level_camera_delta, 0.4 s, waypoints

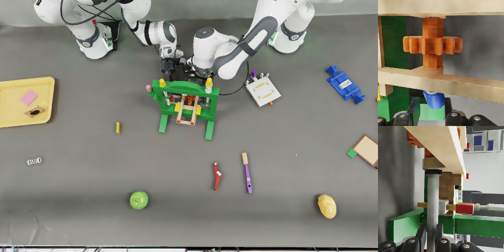R -144 1002 507, 0 19 -98, -3 -98 -19, 12. L 41 993 470, 2 96 -29, 10 29 95, 29. Camera 1061, -4 95 32, 100 4 0

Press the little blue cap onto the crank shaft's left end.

R515499498500495499488 L499501500500500500513
